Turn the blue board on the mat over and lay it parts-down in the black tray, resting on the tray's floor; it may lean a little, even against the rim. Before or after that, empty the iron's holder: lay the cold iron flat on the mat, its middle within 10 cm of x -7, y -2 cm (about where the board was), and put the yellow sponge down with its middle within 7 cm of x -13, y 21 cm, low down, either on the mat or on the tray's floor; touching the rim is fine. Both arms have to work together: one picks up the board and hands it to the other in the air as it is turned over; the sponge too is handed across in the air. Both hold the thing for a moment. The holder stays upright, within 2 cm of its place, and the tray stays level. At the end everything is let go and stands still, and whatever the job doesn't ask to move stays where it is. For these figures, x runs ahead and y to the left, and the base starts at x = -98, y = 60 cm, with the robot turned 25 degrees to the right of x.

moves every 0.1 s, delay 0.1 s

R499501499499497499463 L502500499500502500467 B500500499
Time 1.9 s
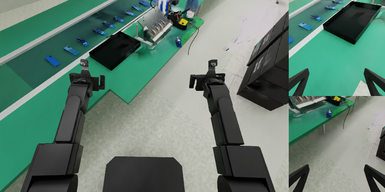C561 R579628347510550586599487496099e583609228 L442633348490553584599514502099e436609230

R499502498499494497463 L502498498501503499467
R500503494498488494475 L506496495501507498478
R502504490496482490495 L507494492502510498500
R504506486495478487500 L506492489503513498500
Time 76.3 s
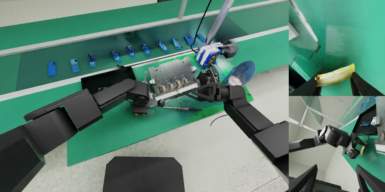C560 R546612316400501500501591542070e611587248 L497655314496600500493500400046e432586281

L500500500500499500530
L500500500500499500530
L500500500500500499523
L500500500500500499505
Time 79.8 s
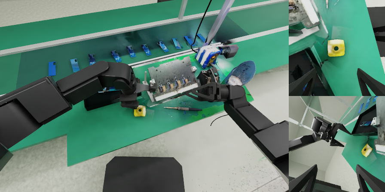C560 R546612316400501500501591542070e611587248 L492630315522597498494499400074e413575282

hold
hold
hold
hold
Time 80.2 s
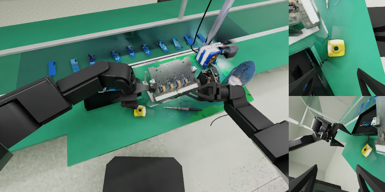C560 R546612316400501500501591542070e611587248 L492630315522597498494499400074e413575282

done
